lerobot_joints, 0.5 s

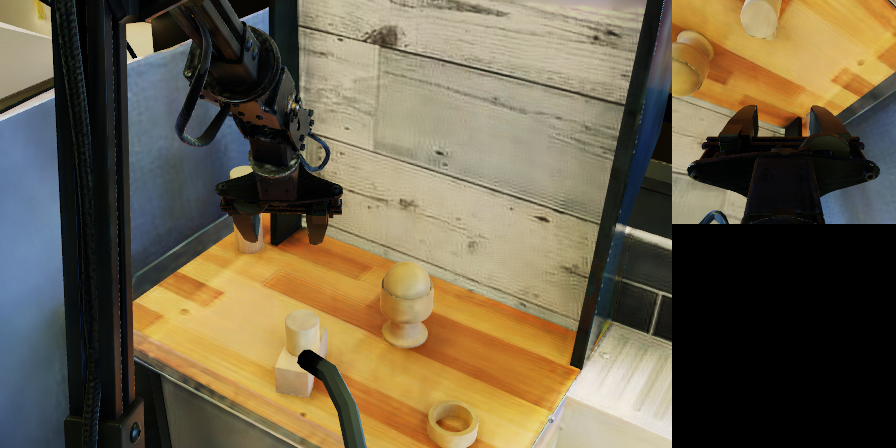R joints 27 16 24 9 23 -14, 331 179 116, 36 23 -91, -55 83 0, 47. Camera -125 -213 507, 67 50 -55, 59 -81 0
{"j1.pos": 27.4, "j2.pos": 16.2, "j3.pos": 23.8, "j4.pos": 9.2, "j5.pos": 23.4, "j6.pos": -13.8, "grip.pos": 84}

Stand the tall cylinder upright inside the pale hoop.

{"j1.pos": 35.6, "j2.pos": 25.4, "j3.pos": 3.3, "j4.pos": -9.6, "j5.pos": 35.5, "j6.pos": 21.3, "grip.pos": 86}
